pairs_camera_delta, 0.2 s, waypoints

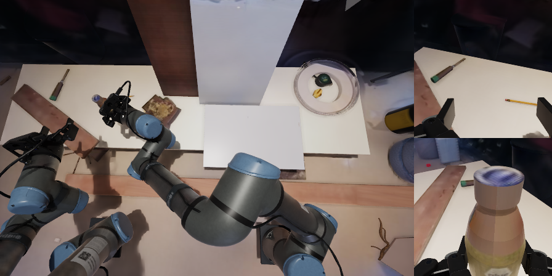R -426 -136 713, -78 -33 52, 48 -86 16, 54. L -556 -55 617, -29 -75 60, 94 -32 5, 87. Camera 842, -2 -21 -98

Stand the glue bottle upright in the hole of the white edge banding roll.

R: position x=+18 y=-8 z=-2 rotation rx=+0.0 ry=-0.3 rz=+1.1 grip=-40 | L: position x=+0 y=+0 z=+0 grip=-1
